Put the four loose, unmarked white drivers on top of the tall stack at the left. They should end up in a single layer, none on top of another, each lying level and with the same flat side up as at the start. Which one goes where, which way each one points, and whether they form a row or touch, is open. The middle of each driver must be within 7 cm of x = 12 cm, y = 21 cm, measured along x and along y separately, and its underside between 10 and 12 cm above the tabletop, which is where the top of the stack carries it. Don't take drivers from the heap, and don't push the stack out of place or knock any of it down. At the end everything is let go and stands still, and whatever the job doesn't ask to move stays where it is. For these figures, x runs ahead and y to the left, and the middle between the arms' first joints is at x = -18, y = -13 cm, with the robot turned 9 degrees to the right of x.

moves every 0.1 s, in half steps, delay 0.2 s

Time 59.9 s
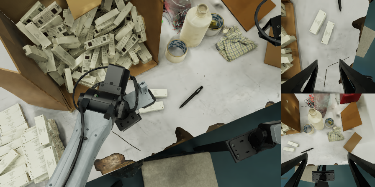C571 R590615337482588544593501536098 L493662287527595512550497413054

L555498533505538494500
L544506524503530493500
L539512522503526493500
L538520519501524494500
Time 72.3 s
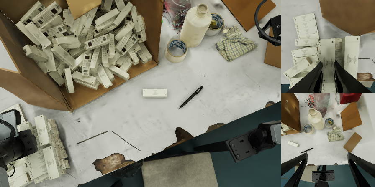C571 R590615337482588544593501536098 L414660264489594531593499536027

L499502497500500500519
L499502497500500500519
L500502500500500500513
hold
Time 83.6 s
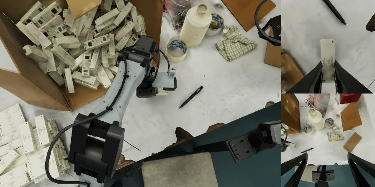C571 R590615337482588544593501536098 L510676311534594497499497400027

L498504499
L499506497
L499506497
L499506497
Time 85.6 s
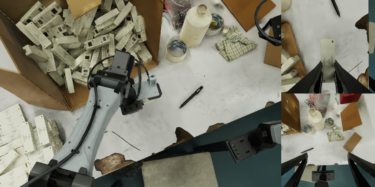C571 R590615337482588544593501536098 L494667295533594511534499406027

L429480453497450501490
L427482452497450501490
L429482448497450501490
L428482446497450503490
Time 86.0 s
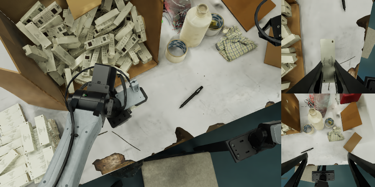C571 R590615337482588544593501536098 L485662288530594518553499415027

L430484447495450502490
L430486447495450502490
L430488447495450502490
L430486447497452501490
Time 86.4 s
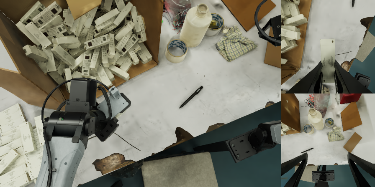C571 R590615337482588544593501536098 L475657279525594525572499430027

L430486447497452501490
L430486447497452501490
L431488447495454502490
L431490447495454502490
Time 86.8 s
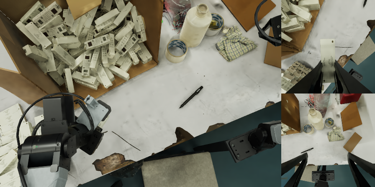C571 R590615337482588544593501536098 L465653270519593530587499450027

L430492447495454502490
L430492445496454500490
L431494443496456500490
L432494446496456500490
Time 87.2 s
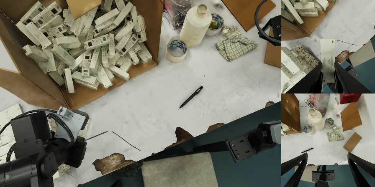C571 R590615337482588544593501536098 L453649261509594534597499476027

L432496446497458501490
L434496446497460501490
L434498446499464502490
L436498447500464500490
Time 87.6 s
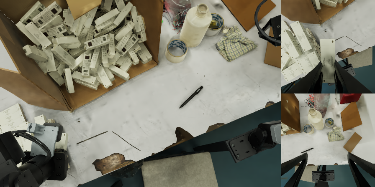C571 R590615337482588544593501536098 L442647251500594534600499503027

L438498448500466500490
L440498449501466498490
L445510460501472498490
L453522472501478498490
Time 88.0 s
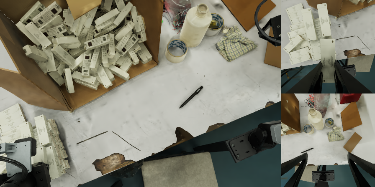C571 R590615337482588544593501536098 L432647243492594532597499525027

L470522489501490498490
L487538499
L494544504
L496548505
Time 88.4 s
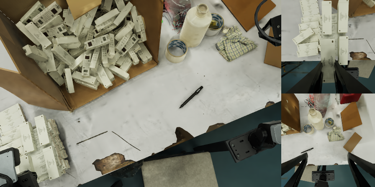C571 R590615337482588544593501536098 L425649238487594532593501537027

L498536504
L501532503
L500530504
L500532504
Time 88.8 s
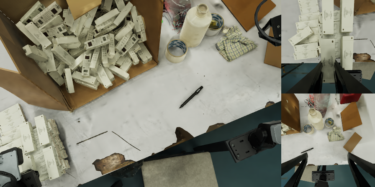C571 R590615337482588544593501536098 L425653239487594532593501537027

L500530504
L502530505
L502530505
L503526503
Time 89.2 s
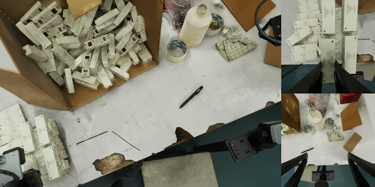C571 R590615337482588544593501536098 L424656239487594532593501537027

L503522503
L503516503
L503514503
L503514503
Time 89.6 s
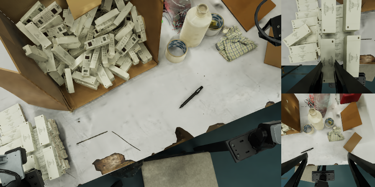C571 R590615337482588544593501536098 L424658239487594532593501537027

L503514503
L503512503
L503506503
L501502503
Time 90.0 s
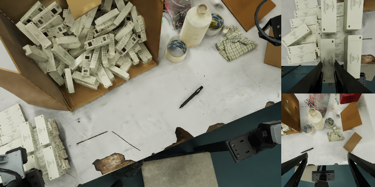C571 R590615337482588544593501536098 L424659239488594531593500537027

hold
hold
hold
L500500500500500500519
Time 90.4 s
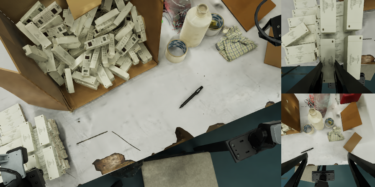C571 R590615337482588544593501536098 L424660239489594531593499537027

L500500500500500500519
L500500500500500500513
hold
hold
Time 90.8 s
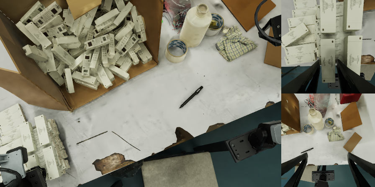C571 R590615337482588544593501536098 L424660239489594531593498537045

hold
L500484500
L500466500
L497450501
L491436505504500506500
L491434505504500506500
L492434503
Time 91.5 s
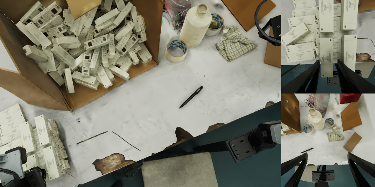C571 R590615337482588544593501536098 L425656239491595531593497537045

L496420514
L503406523
L509406539502498505500
L511416544500496504500
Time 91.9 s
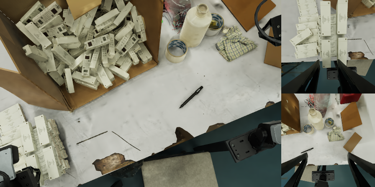C571 R590615337482588544593501536098 L426646240491595531593497536045

L504448526498492504500
L495472506498488505500
L493486492496490505500
L493488492498494505500
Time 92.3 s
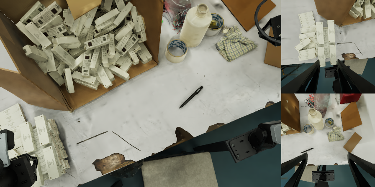C571 R590615337482588544593501536098 L428635248492594533594496533045

L491488491498496505500
L491486491497496507500
L493488492498496505500
L495494496
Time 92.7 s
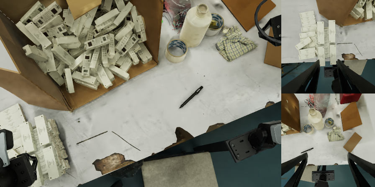C571 R590615337482588544593501536098 L428635247491594533593497536045

L497498497
hold
hold
hold
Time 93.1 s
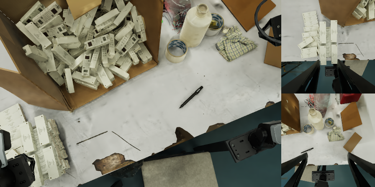C571 R590615337482588544593501536098 L427634247489594531593499537045

hold
hold
hold
hold
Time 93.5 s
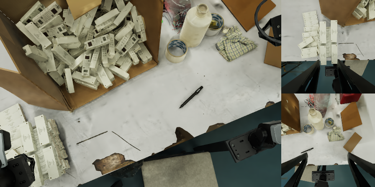C571 R590615337482588544593501536098 L427634247489594531593499537045

hold
hold
hold
hold
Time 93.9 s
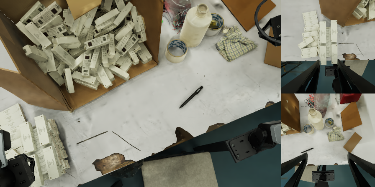C571 R590615337482588544593501536098 L427634247489594531593499537045

hold
hold
hold
hold
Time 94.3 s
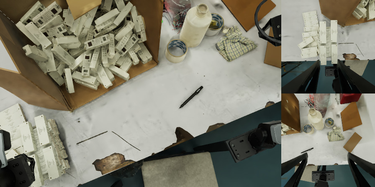C571 R590615337482588544593501536098 L427634247489594531593499537045

done
